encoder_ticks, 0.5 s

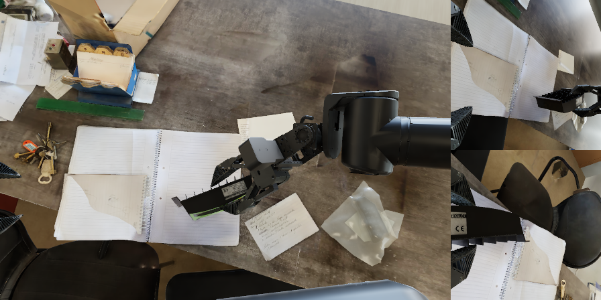R joints -82 -45 107 -114 -48 16 33, 307 46 116, -23 70 -67, 95 30 -1, 51. L joints -21 98 -59 -81 57 -34 -67, 321 436 166, 15 -75 -65, -98 -20 0, 80. Camera 158 41 800, 35 -2 -94, -6 -100 0
1110,1539,3266,755,1503,2225,2424,51,1808,3162,1381,1127,2693,1660,1290,80

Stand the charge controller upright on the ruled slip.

1098,1533,3258,743,1494,2232,2426,10,1806,3154,1383,1146,2699,1654,1275,81
